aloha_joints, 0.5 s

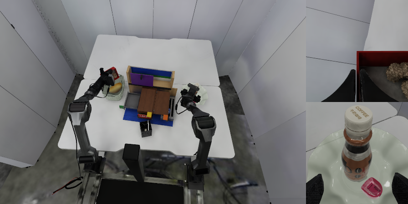R joints 13 117 -75 -78 30 103, 520 -295 123, 72 -34 -61, -44 -90 0, 80. L joints 8 121 -78 40 -39 45, 594 313 208, 96 -25 -14, -19 -21 -96, 3. Camera -158 -44 1065, 52 3 -85, 9 -100 3
[0.139, 2.104, -1.365, 0.704, -0.682, 0.780, 0.03, 0.227, 2.050, -1.300, -1.365, 0.532, 1.800, 0.81]

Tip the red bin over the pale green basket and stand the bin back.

[0.214, 2.071, -1.174, 0.948, -1.010, 1.576, 0.00, 0.227, 2.050, -1.300, -1.365, 0.532, 1.800, 0.82]
